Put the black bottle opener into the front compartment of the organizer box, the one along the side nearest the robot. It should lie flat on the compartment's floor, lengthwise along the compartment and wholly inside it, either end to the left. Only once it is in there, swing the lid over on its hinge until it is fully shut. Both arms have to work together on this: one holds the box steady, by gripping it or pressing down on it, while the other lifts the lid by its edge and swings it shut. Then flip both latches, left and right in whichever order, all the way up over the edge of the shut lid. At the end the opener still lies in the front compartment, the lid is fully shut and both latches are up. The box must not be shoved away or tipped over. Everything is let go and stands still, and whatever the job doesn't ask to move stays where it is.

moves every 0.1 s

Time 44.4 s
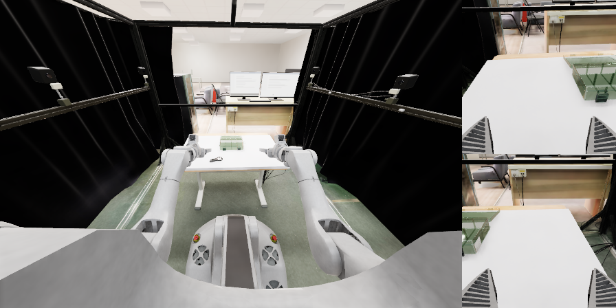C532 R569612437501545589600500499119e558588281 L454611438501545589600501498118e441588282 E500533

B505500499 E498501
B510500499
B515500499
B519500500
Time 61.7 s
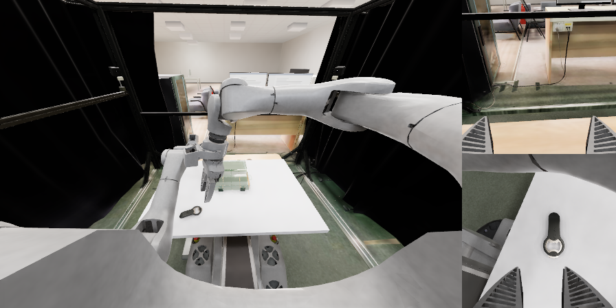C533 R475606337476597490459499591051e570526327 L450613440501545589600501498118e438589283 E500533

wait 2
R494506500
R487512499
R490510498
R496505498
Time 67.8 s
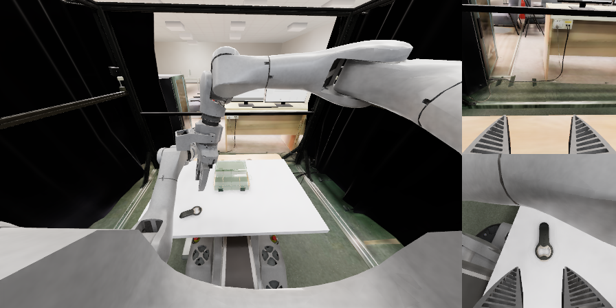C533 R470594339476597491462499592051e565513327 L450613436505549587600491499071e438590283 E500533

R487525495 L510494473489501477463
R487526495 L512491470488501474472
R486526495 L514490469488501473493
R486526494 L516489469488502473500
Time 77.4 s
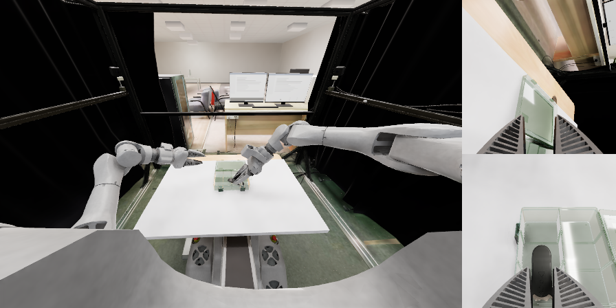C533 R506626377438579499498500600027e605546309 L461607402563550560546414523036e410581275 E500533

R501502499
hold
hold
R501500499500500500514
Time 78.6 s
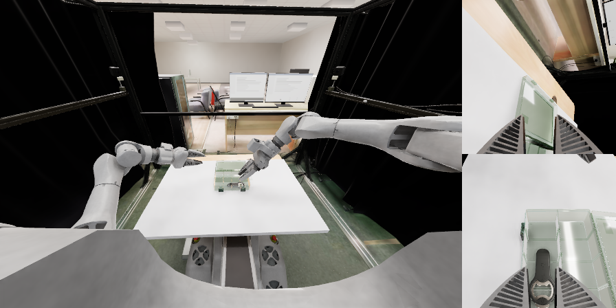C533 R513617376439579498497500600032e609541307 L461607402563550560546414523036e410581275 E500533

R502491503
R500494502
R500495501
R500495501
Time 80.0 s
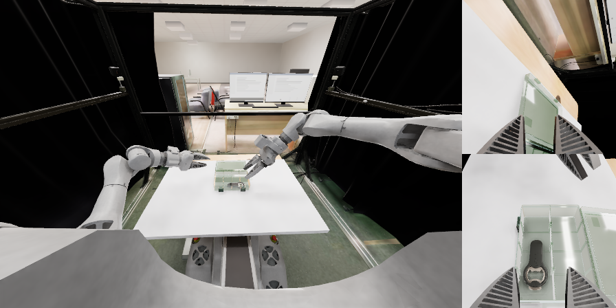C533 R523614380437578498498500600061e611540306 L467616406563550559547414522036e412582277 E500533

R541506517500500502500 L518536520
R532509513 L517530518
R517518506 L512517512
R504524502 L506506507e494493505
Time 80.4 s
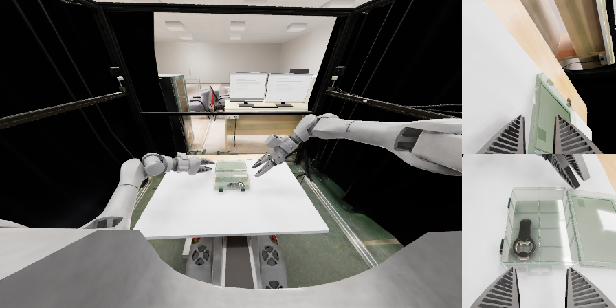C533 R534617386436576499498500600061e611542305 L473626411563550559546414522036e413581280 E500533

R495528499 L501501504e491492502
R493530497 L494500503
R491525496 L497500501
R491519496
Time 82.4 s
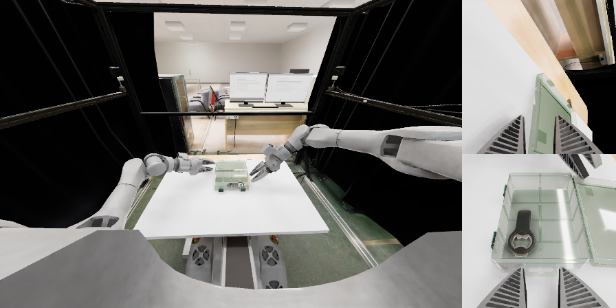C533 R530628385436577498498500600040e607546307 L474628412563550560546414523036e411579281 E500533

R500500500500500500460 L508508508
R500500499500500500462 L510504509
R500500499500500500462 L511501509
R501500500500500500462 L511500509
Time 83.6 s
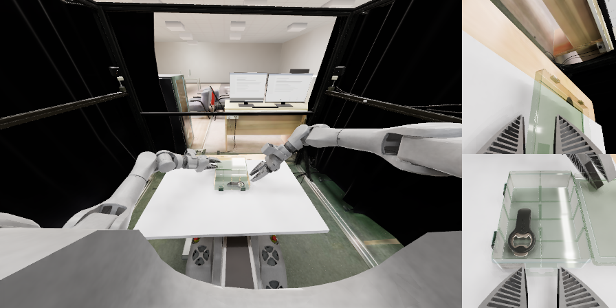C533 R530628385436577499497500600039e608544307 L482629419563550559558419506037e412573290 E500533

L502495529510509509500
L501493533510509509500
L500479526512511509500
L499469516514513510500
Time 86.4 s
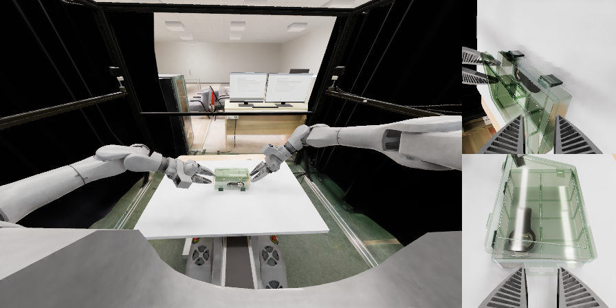C533 R530628385436577498498500600039e608541308 L478620375567564537438576481037e383542273 E500533

L500519495512512507500
L499513497507508504500
L499510500505505503500
L498509501505504503500
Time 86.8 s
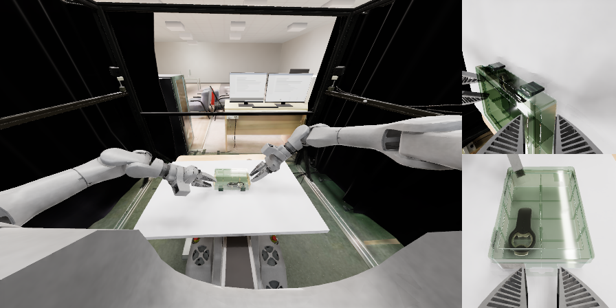C533 R530628385436577498498500600039e608541308 L478625373567564537432573497037e384544273 E500533

L499505502503502501500
L499503501e501506499
L498502501
L498502501
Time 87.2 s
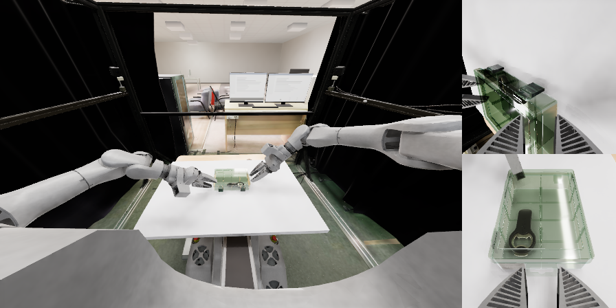C533 R530628385436576498497500600039e608541308 L479626373568564536432573499037e384545273 E500533

L497501502
L497501502
L498501502
L498500502
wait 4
R501498500500500500540 L496492498
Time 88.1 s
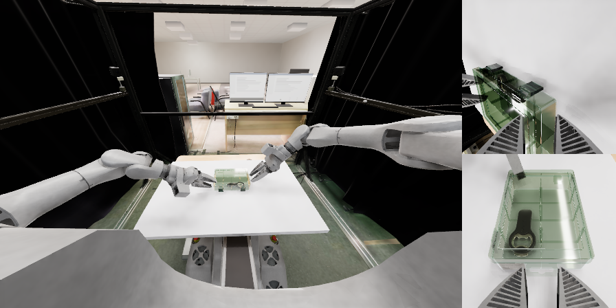C533 R530628385436577498498500600041e608541308 L477626374567564537431573499037e384545273 E500533

R501497500500500500540 L492484496
R503484499500500500538 L496481492500500502500
R505471499500500500511 L499485490500500503500
R500466500 L506489493502499511500e498497495
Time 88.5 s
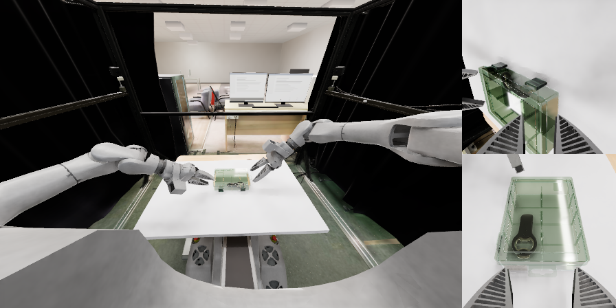C533 R531622385436577499498500600079e610538308 L474620372562568538426568499037e383540271 E500533

R494467501 L511495493503498520500e502506502
R473479501 L523495490504499524500
R456490501 L528492492505499527500
R444497499 L531486496506499527500
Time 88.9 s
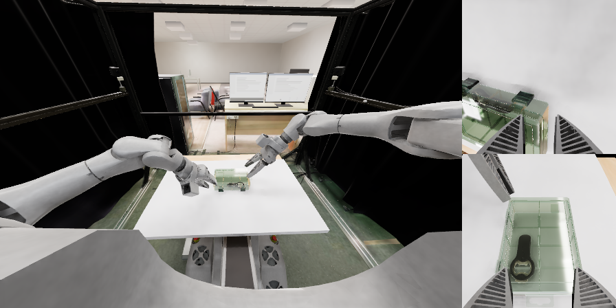C533 R520616386436577499498500600079e608535310 L478624367530585542406534498037e387545279 E500533

R442498499 L532483499507499527500
R450500498 L531482500507499523500e539404600
R458504496 L514478509509497526500e563360608
R475510496 L499478512510495524500e564366590
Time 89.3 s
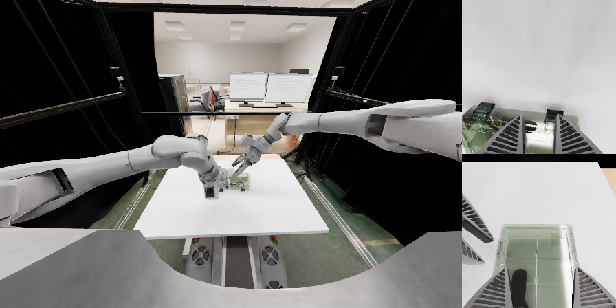C533 R503617386436577499498499600079e600536315 L494624362517589542402518502037e398537301 E500533

R488513497 L485480514510495523500e561378571
R496512498e496513499 L471481517509494520500e550393548
R497509498e497511498 L466480520509494515500e537413529
R499509496 L475478522508495509500e525437513
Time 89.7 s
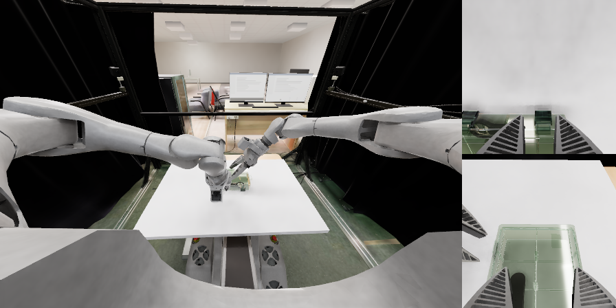C533 R501620386436577499498499600079e598539316 L488623363499588547400500498037e411513316 E500533

R499507497 L496477519506499501500
R499506497 L503493504
R499506497 L501500497e509484502
R499505497 L502501497e510485503
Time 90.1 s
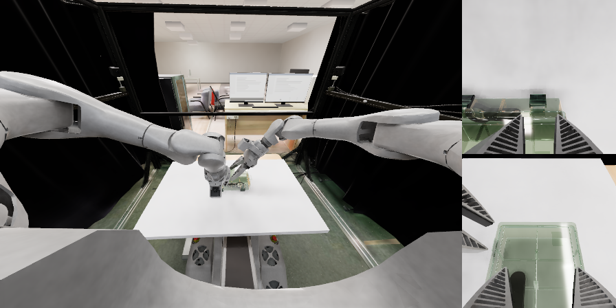C533 R501621386435576499498499600079e598540316 L487621366498587549400499498037e413505317 E500533

R499504497 L504494502
R500504497 L502499499
R500504497 L500503497
R500504497 L500501498
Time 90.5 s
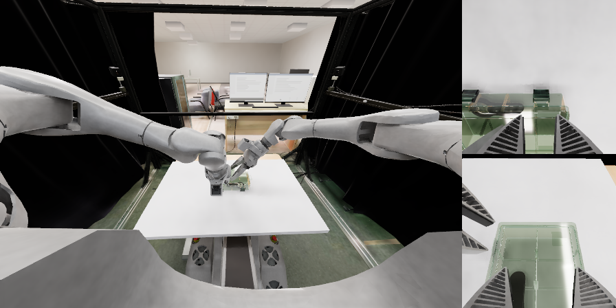C533 R501621386435576499498499600080e598540316 L488619367499587550400500498037e414503317 E500533

R500504497
R500504497
R500504497
R500504497
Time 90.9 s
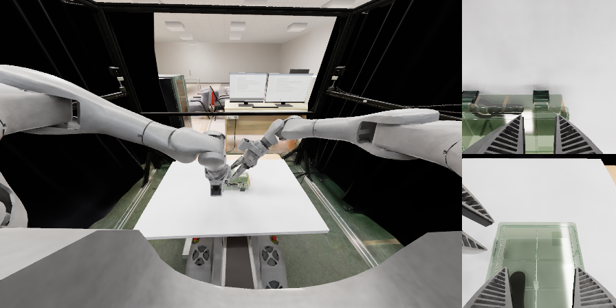C533 R501621386435576499498499600080e598540316 L488619366499587550400500498037e415503317 E500533

R500504497
R500504497
R500504497
R500504497
R500504497 L500507494
R500504497 L499515489
R500504497 L499522490e514502508
R500504497 L499525494e519500510
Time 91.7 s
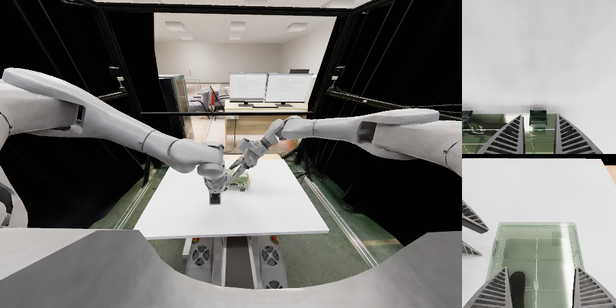C533 R501621386435576499498499600080e598540316 L487627362499587549400500498037e417504319 E500533

R500504497 L503517505
R500504497 L502516508
R500504497 L500514509
R500504497 L499511510e515494505
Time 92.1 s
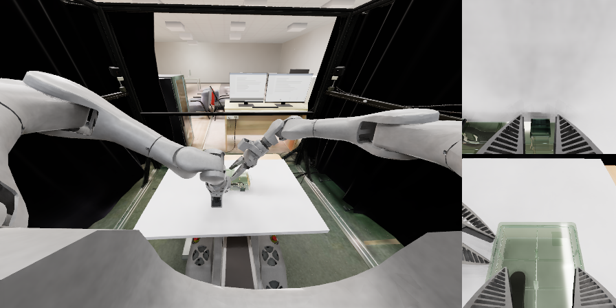C533 R501621386435576499498499600080e598540316 L488633364499587549400500498037e421505321 E500533

R500504497 L499507507e516490505
R500504497 L502500509
R500504497 L501500505
R500504497 L499501502
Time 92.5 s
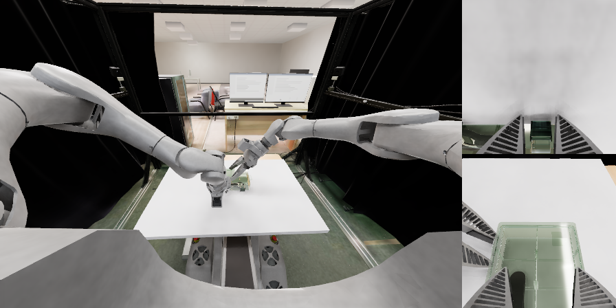C533 R501621386435576499498499600080e598540316 L488634366499587550400500498037e424503322 E500533

R500504497
R500504497
R500504497
R500504497
R500504497
R500504497
R500504497
R500504497
R500504497
R500504497
R500504497
R500504497 L500500501500500500495
R500504497 L500500501500500500495
R500504497 L501500500500500500495
R500504497 L500500500500500501495
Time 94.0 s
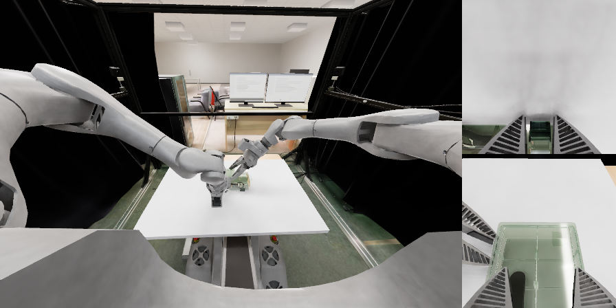C533 R501621386435576499498499600080e598540316 L488634367499587550400500498032e424503322 E500533

R500504497 L500500500500500500495
R500504497 L501499500500500500495
R500504497 L501499500500500500495
R500504497 L501500500500500500495
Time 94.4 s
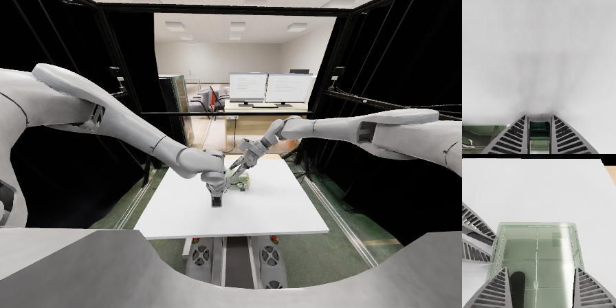C533 R500621386435576499498499600080e598540316 L488634367499587550400500498026e424503322 E500533

R500504497 L501500500500500500495
R500504497 L501500500500500500495
R500504497 L501499497500500500508
R500504497 L501499494
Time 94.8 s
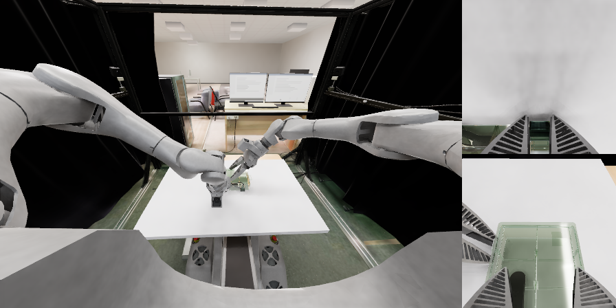C533 R500621386435576499498499600080e598540316 L488634366499587550400500497025e425503322 E500533

R500504497 L501498493
R501504498 L501497494e508489501
R501504498 L501498496e508489501
R501504498 L501498498
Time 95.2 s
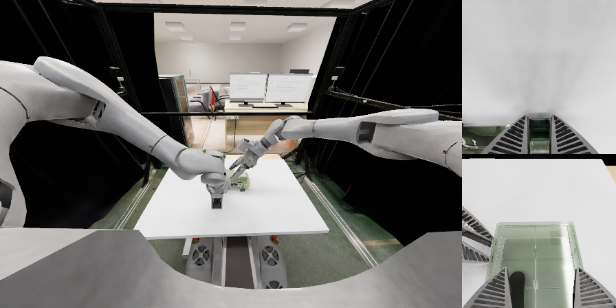C533 R500621386435576499498499600081e598540316 L488633364498587550400500497025e427501322 E500533

R501504499
R501504498
R501504498
R501504498
R501504498
R501504498
R501504498
R501504498
R501504499
R501504498
R501504498
R501504498 L500502500500499500514
R501504498 L500504500500497500507
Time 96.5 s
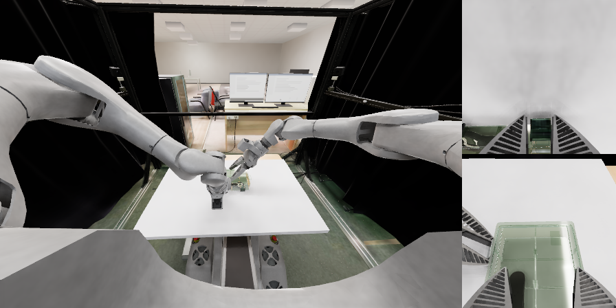C533 R500621386435576499498499600081e598540316 L488633364499587550400500497031e427501322 E500533

R501504498 L499504500
R501504498 L497502501e505497502
R501504498 L497501501e504496501
R501504498 L497499503
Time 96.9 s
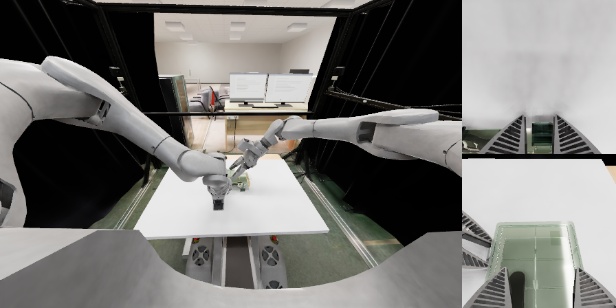C533 R500621386435576499498499600081e598540316 L489634363498587550400500496033e429501323 E500533

R501504498 L497500502
R501504498 L497500502
R501504498 L497500502
R501504498 L498500501
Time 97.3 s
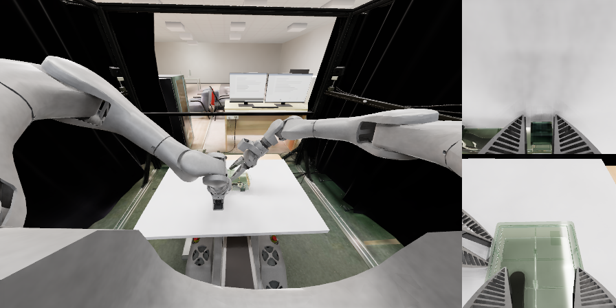C533 R500621386435576499498499600081e598540316 L488634364498587550400500495033e429501323 E500533

R501504498
R501504498
R501504498
R501504498
R501504498
R501504498 L500500501500500500495
R501504498 L500500501500500500495
R501504498 L500500500500500500495
R501504498 L500500500500500500495
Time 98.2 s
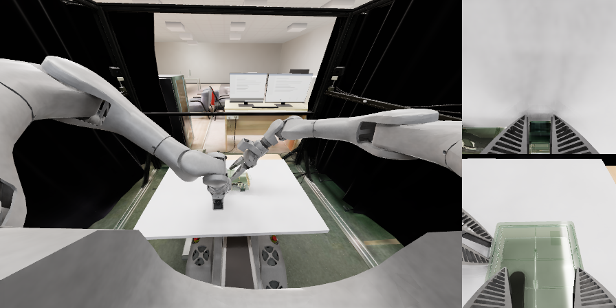C533 R500621386435576499498499600081e598540316 L488634364497587550400500495026e429501323 E500533

R501504498 L500500500500500500495
R501504498 L501500500500500500495
R501504498 L501500500500500500495
R501504498 L501500500500500500495
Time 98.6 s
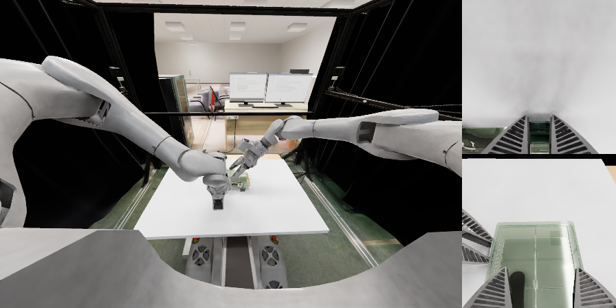C533 R500621386435576499498499600081e598540316 L488634364497587550400500495025e429501323 E500533

R501504498 L501499497500500500509
R501504498 L501498494
R501504499 L501495493
R501504499 L501494493e507486499
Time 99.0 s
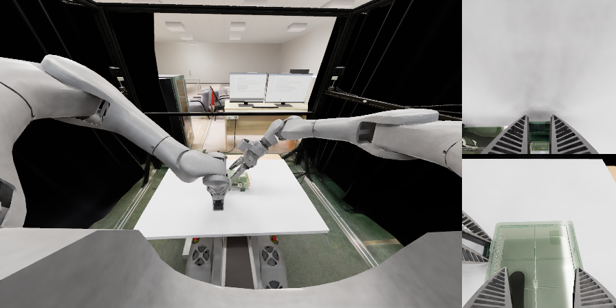C533 R500621386435576499497499600081e598540316 L488633362497586550400500494025e429500323 E500533

R501504499 L501492495e508482498
R501504499 L501490497
R501504499 L500490501
R501504499 L500490503
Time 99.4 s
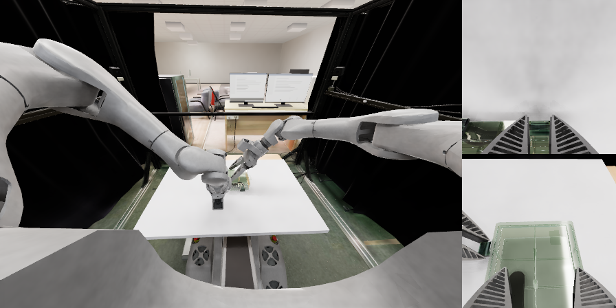C533 R500621386435576499497499600081e598540316 L488629362497586550400500495025e431495322 E500533

R501504499 L500493502e502488497
R501504499 L501497501e504491499
R501504499
R501504499
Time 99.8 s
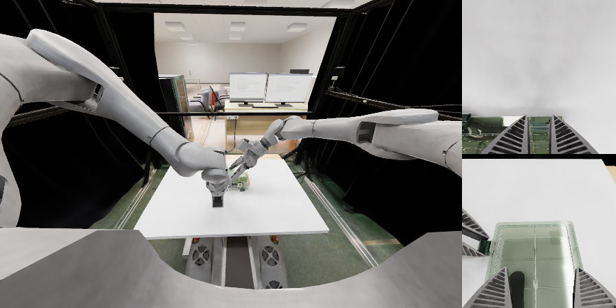C533 R500621386435576499498499600081e598540316 L488628362497586550400500495025e432493322 E500533

R501504498
R501504498
R501504498
R501504498
R501504499
R501504499
R501504498
R501504498
R501504498
R501504498 L501505492500500500515
R501504498 L501510485500499500515
R501504498 L506513485499499500510
R501504498 L513513489e525507507
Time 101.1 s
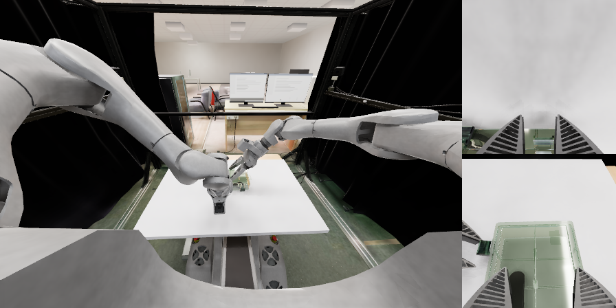C533 R500621386435576499498499600081e598540316 L490631358497587550400500494038e435495323 E500533

R501504498 L513507500e523500505
R501504498 L509501509
R501504498 L504494510
R501504498 L500490506
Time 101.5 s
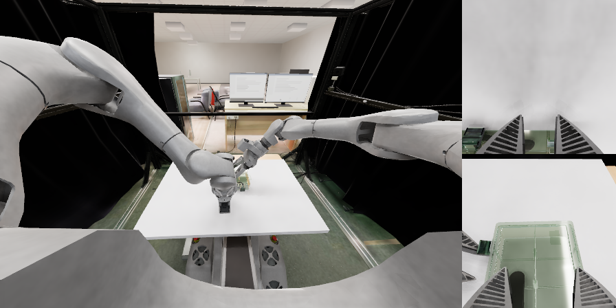C533 R500621386435576499498499600081e598540316 L494631359497587550400500494038e440494324 E500533

R501504498 L498488509
R501504498 L498487511e500483495
R501504498 L498489513e502484495
R501504498 L498491514
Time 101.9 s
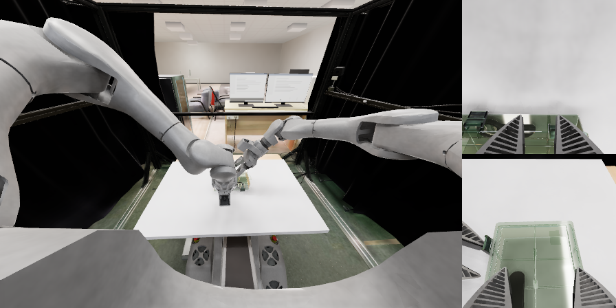C533 R500621386435576499498499600081e598540316 L494627363498587550400501494038e440489322 E500533

R501504498 L497496509
R501504498 L497498505
R501504498 L498499499
R501504498 L499500494
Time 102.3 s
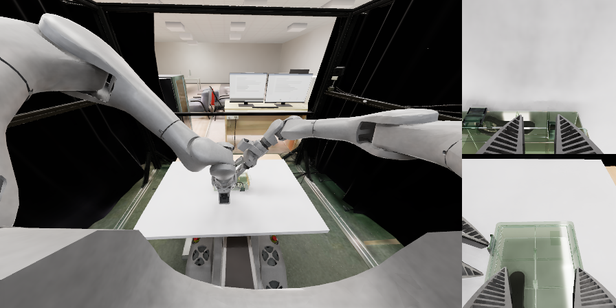C533 R500621386435576499498499600081e598540316 L493626364497587550400500494038e440489322 E500533

R502504497 L507502490
R502504497 L515504487
R501504497 L530507490e533507506
R501504498 L540509495e542510505
